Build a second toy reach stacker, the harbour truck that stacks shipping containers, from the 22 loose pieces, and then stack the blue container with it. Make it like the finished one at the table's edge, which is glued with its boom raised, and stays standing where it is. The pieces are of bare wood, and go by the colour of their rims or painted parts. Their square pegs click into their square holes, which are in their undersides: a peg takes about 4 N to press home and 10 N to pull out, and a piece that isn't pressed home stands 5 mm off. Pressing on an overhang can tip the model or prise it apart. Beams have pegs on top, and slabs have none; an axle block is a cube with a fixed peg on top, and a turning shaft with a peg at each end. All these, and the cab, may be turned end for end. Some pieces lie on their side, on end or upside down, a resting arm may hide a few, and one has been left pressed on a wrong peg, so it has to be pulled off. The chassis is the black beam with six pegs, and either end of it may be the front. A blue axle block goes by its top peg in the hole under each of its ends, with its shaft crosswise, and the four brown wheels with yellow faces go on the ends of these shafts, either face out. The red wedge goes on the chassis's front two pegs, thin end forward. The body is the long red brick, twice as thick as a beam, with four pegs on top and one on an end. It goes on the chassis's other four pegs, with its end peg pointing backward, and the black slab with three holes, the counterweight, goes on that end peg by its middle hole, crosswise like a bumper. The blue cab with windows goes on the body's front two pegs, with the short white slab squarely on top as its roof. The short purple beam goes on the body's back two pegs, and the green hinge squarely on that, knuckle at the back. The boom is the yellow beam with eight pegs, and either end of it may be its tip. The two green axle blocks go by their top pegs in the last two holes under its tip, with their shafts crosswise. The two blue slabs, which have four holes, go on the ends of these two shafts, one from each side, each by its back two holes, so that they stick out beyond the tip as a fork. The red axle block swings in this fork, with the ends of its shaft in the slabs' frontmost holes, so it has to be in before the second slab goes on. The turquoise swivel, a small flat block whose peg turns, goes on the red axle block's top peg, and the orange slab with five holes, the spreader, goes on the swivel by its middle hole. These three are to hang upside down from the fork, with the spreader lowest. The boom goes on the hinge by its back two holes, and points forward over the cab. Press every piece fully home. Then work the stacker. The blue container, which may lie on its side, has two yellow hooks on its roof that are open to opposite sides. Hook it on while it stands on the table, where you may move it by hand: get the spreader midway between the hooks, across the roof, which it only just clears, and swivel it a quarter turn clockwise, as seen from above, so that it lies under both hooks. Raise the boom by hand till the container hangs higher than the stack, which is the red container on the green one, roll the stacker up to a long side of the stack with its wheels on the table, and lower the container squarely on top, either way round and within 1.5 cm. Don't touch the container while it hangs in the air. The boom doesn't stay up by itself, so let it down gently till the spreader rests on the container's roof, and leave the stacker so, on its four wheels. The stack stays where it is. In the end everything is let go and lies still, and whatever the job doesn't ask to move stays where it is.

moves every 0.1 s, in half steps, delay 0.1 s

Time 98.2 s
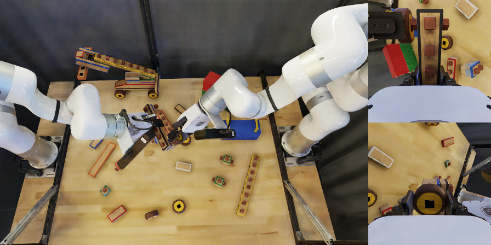C564 R489696327438572467564570531051e614600343 L473700342563571533563429533031e352599325

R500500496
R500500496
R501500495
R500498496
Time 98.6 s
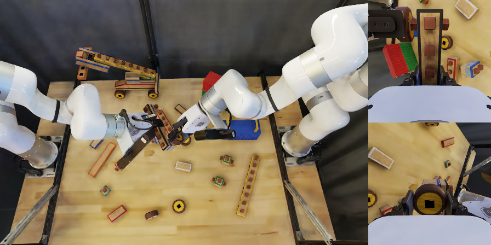C564 R489696327438571467564570531051e615600343 L473700342563571533563429533031e352599325

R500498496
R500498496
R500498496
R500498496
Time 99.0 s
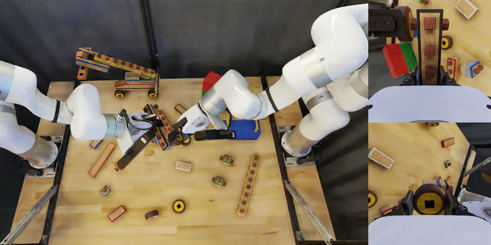C564 R489696326438572468565570531051e615600343 L473700342563571533563429533031e352599325

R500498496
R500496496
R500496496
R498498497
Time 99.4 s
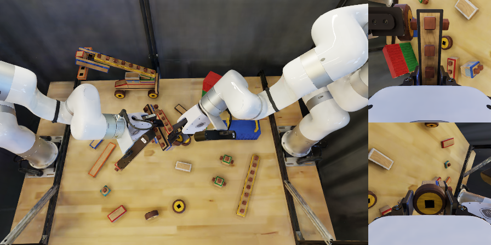C564 R489696326438572467564570531051e615600343 L473700342563571533563429533031e352599325

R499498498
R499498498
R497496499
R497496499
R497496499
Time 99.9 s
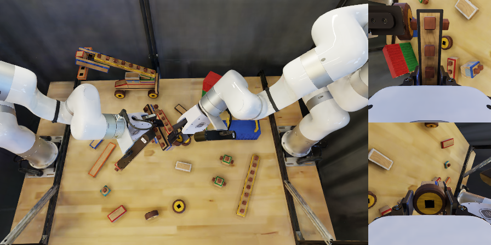C564 R489696326438572467565570531051e615600343 L473700342563571533563429533031e352599325

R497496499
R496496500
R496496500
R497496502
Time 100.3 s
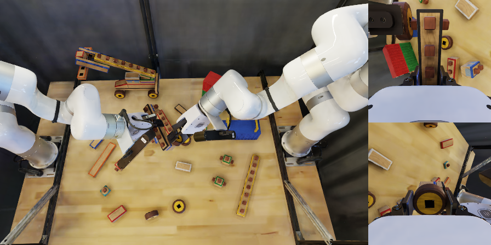C564 R488695325438572467564570531051e615600343 L473700342563571533563429533031e352599325

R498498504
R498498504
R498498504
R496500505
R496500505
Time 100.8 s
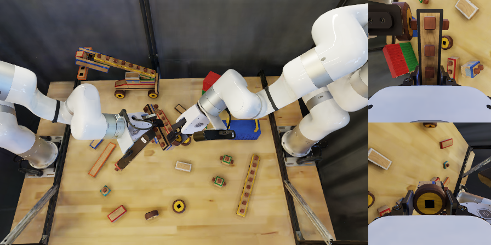C564 R488695325438572467564570532051e615600343 L473700342563571533563429533031e352599325

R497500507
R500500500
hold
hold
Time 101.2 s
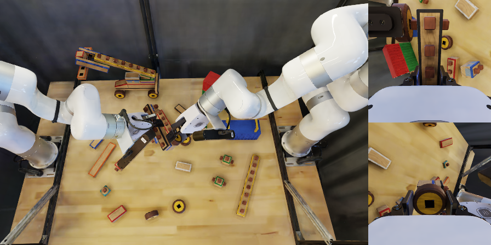C564 R488695326438571467564570531051e615600343 L473700342563571533563429533031e352599325

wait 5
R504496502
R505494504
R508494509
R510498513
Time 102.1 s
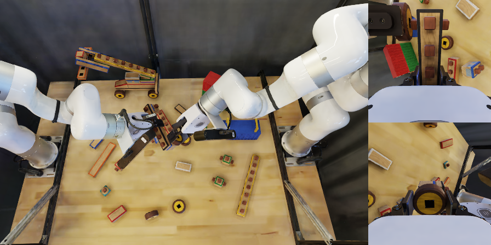C564 R489695326439572467564570531051e616600343 L474700342563570533563429533031e351599325

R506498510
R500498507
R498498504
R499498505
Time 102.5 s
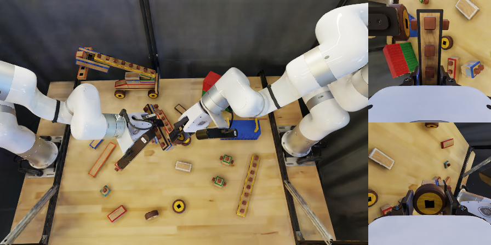C564 R490695327439572467564570532051e617600343 L474700342563571533563429533031e351599325

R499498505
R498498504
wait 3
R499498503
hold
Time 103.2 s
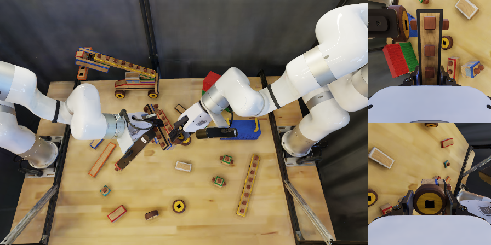C564 R490694327438572467564570531051e617600343 L473700342563571533563429533031e351599325

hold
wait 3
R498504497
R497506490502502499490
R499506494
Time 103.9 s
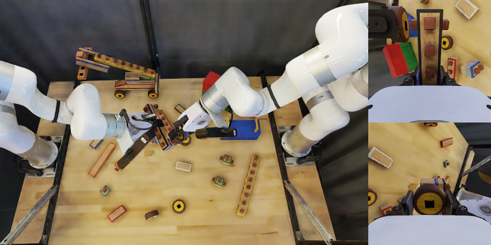C564 R490694327438571467564570531051e617600343 L473700342563571533563429533031e351599325

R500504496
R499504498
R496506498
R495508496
